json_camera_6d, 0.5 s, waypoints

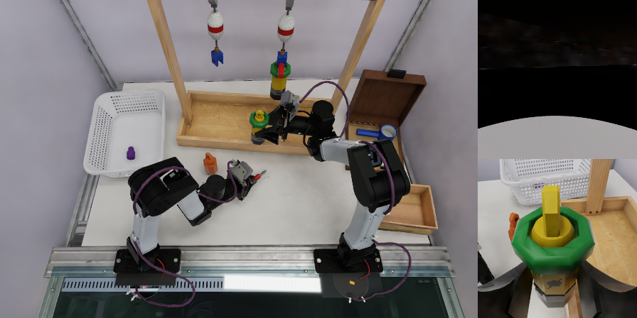R 63 -101 937, -98 -14 9, 17 -85 49, 44. L 48 69 1017, 77 -44 46, -63 -66 41, 16. Camera 948, -2 -50 -87
{"right": {"position": [0.063, -0.101, 0.937], "rotation": [-0.009, -0.504, -0.864, 0.173, -0.852, 0.495], "gripper": 0.044}, "left": {"position": [0.048, 0.069, 1.017], "rotation": [-0.129, 0.604, 0.786, -0.628, -0.664, 0.407], "gripper": 0.016}}

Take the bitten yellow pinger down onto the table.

{"right": {"position": [0.063, -0.100, 0.938], "rotation": [-0.010, -0.509, -0.860, 0.173, -0.848, 0.500], "gripper": 0.030}, "left": {"position": [0.044, 0.075, 1.023], "rotation": [-0.144, 0.609, 0.780, -0.629, -0.665, 0.403], "gripper": 0.000}}
